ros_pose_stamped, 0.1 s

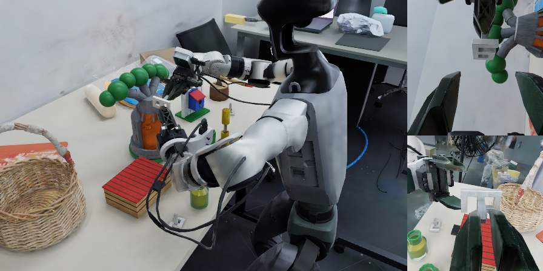R 302 72 231, -7 99 -13, 99 9 14, 8. L 269 139 214, 73 -65 22, 14 -16 -98, 51. Camera -125 688 609, 39 -74 -55, -88 -47 1
right_pose: {position: {x: 0.3016, y: 0.0715, z: 0.2306}, orientation: {x: -0.471, y: -0.584, z: -0.482, w: 0.452}}
right_gripper: {position: 0.0077}
left_pose: {position: {x: 0.2685, y: 0.1387, z: 0.2142}, orientation: {x: -0.261, y: 0.569, z: -0.716, w: 0.308}}
left_gripper: {position: 0.0511}

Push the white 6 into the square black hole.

right_pose: {position: {x: 0.3016, y: 0.0717, z: 0.2308}, orientation: {x: -0.471, y: -0.584, z: -0.482, w: 0.452}}
right_gripper: {position: 0.0000}
left_pose: {position: {x: 0.2834, y: 0.1244, z: 0.2214}, orientation: {x: -0.257, y: 0.573, z: -0.714, w: 0.310}}
left_gripper: {position: 0.0522}
